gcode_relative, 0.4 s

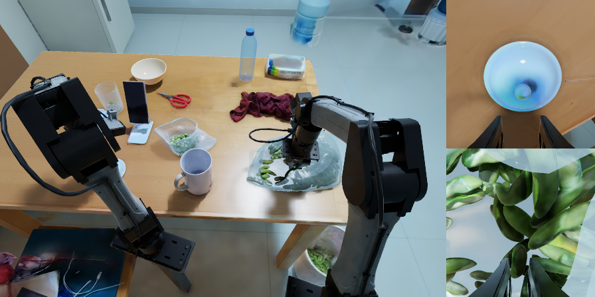R 349 -80 41, 0 1 -100, 21 -98 -1, 17. L 163 476 90, 0 0 -100, -45 -89 0, 31. Camera -124 -6 698, 57 19 -80, 32 -95 0

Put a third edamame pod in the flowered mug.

T1 G91 G1 X0.3 Y0.3 Z-7.8 A0.1 B-0.2 C0.1 S15.9
T2 G91 G1 X0.0 Y0.0 Z0.0 A0.0 B0.0 C0.0 S31.9
